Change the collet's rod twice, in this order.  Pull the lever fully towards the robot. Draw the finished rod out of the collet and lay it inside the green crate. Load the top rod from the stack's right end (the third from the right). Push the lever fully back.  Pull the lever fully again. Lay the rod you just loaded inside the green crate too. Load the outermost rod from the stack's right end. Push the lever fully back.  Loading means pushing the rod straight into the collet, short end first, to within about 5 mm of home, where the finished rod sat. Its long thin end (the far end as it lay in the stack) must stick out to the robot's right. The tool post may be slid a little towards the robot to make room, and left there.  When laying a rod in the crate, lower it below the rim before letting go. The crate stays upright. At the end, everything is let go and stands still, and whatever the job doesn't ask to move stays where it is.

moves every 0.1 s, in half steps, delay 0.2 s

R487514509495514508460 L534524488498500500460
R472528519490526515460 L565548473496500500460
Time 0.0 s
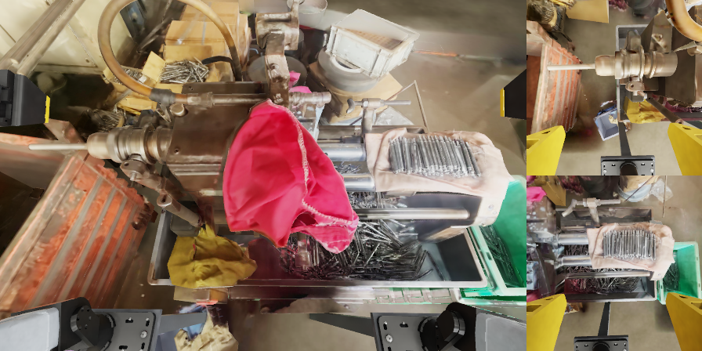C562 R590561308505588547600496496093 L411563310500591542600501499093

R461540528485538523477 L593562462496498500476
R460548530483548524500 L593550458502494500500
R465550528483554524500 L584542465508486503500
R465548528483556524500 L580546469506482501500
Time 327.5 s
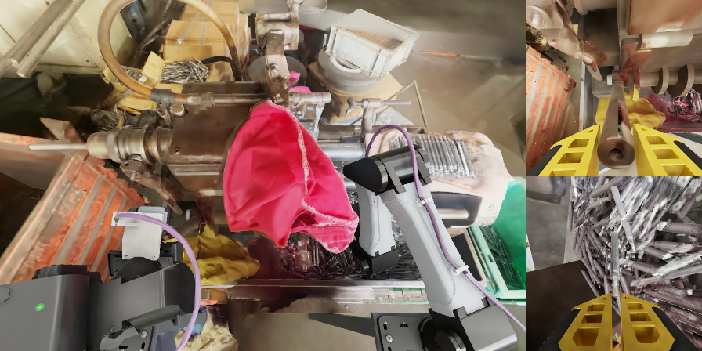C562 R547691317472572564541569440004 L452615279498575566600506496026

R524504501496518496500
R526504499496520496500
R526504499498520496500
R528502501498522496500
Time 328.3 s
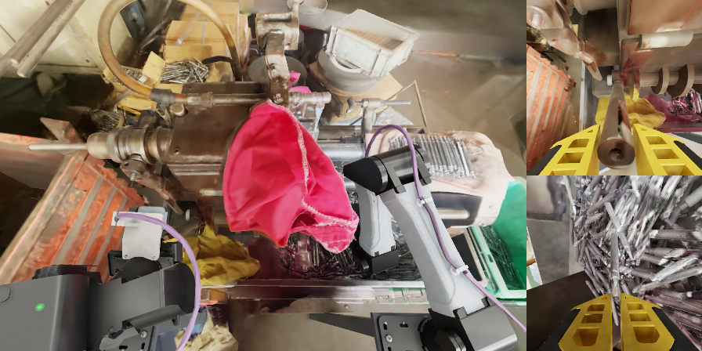C562 R550690318479572567531570435004 L452615279498575566600506496026

R541506496497530494500
R543508497495530493500
R543508495495528491500
R533508494495522493500
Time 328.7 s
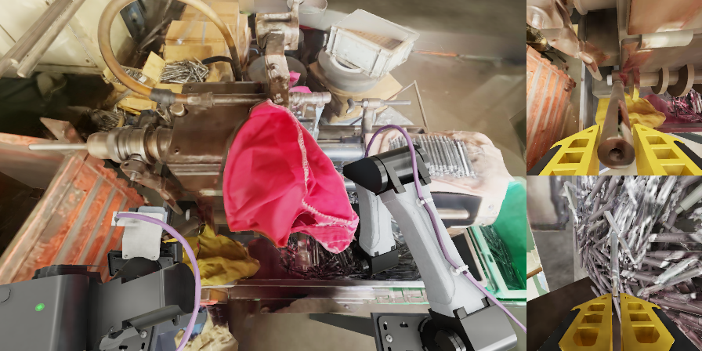C562 R552690320484571569523570433004 L452615279498575566600506496026

R525504495496516496500
R521504494496512496500
R517504494496510496500
R517504494497508494500
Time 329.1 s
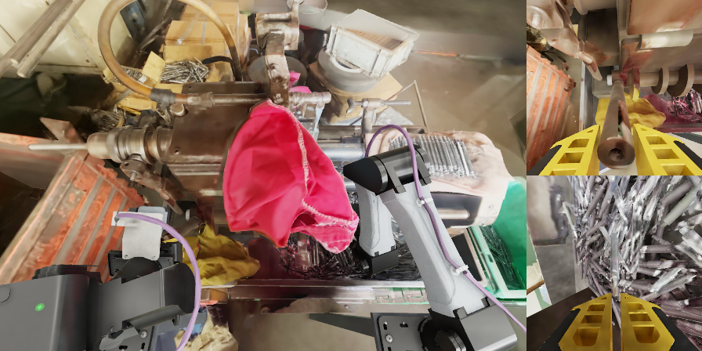C562 R554691320488572569519570431004 L452615279498575566600506496026

R515504494497506494500
R515504494497506494500
R513504493497506494500
R513504493497506494500
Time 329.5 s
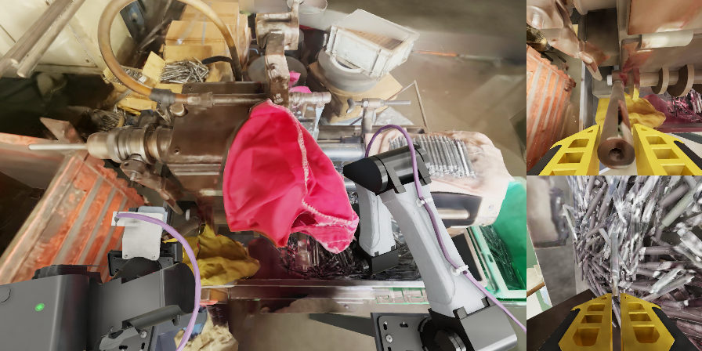C562 R554691320489572569518570430004 L452615279498575566600506496026

R513502493496506496500
R513502493498504496500
R511502493498504496500
R511502493498504496500
R511502495498504496500
R511502493498504496500
R511502493498504496500
R511502493498504496500
R511502493498504496500
R511502493498504496500
R511502495498504496500
R509502495
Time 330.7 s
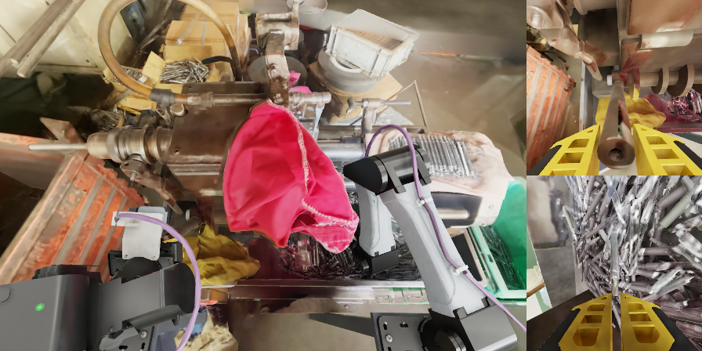C562 R555691320490572569518569430004 L452615279498575566600506496026

R507502495
R504502496
R504502496
R504502496
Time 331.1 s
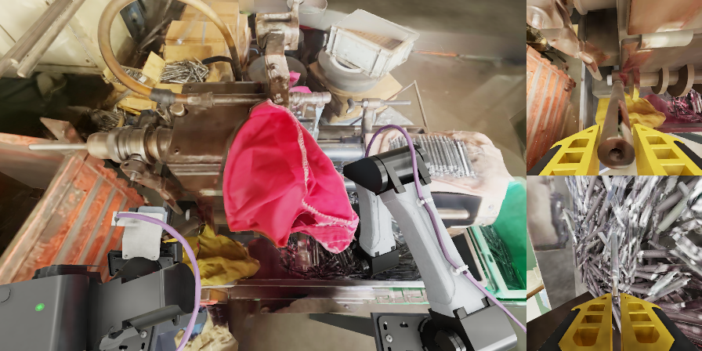C562 R556691319491572569518569430004 L452615279498575566600506496026

R504502496
R504502496
R504502496
R504502496
R504502496
R502502496
R502502496
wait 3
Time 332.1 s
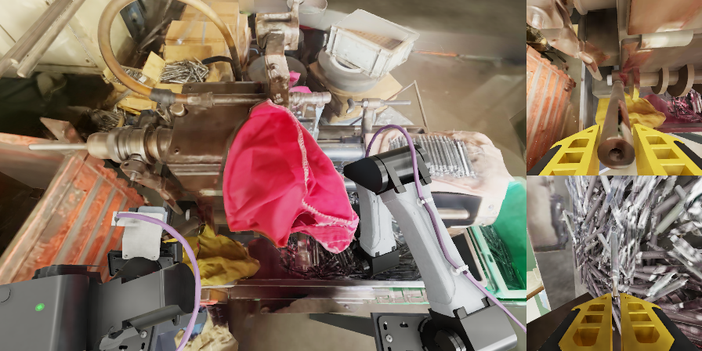C562 R556691319492572569518569430004 L452615279498575566600506496026

R500502498499490488500
R500502498500480478500
R500502498501470470500
R498502498502464464500
R496502498502464466500
R494502497501466470500
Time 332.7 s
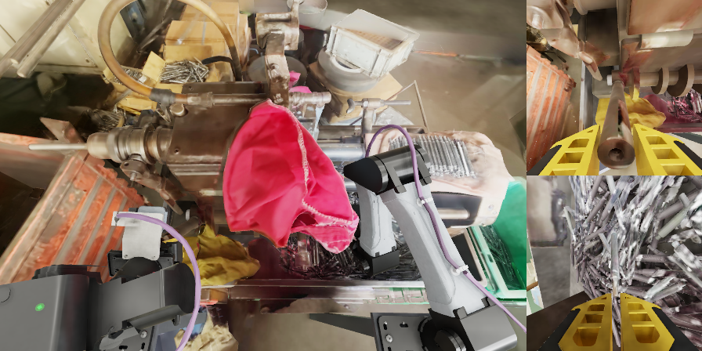C562 R556691319493572569531567433004 L452615279498575566600506496026

R490502497501466474500
R488502497501466476500
R475502493500458480500
R461504490500448482500
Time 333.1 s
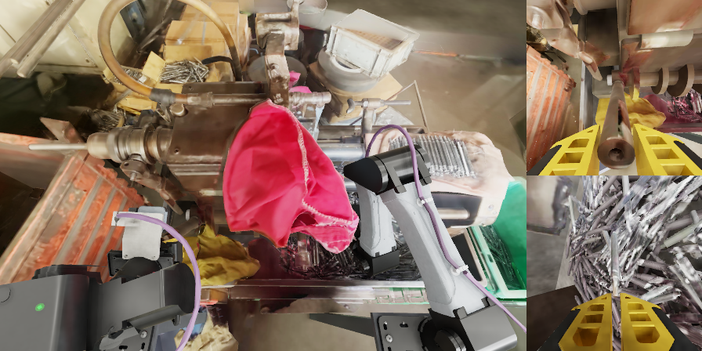C562 R556691319493572569548563439004 L452615279498575566600506496026

R447502484499444492500
R438502481498444502500
R436500479497452512500
R440498479494460517500
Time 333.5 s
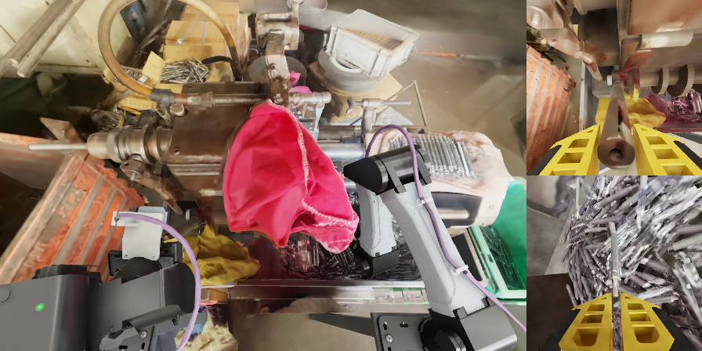C562 R553692318488573568561559448004 L452615279498575566600506496026

R448498482494470519500
R455498485491484523500
R463496488489498529500
R475498493486514533500
